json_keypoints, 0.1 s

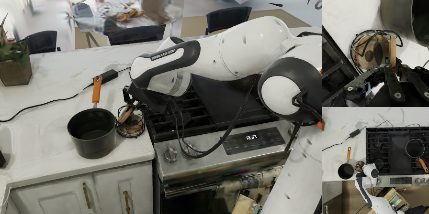R 604 -136 105, 48 17 -86, 80 31 51, 13. Camera 83 480 757, 41 -66 -62, -85 -53 1
{"arm": {"points": [546.3, -157.0, 208.0, 590.3, -141.7, 96.2, 617.1, -131.2, 113.1]}}

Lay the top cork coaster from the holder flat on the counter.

{"arm": {"points": [546.8, -155.2, 217.8, 594.8, -136.8, 108.9, 611.1, -130.8, 119.0]}}
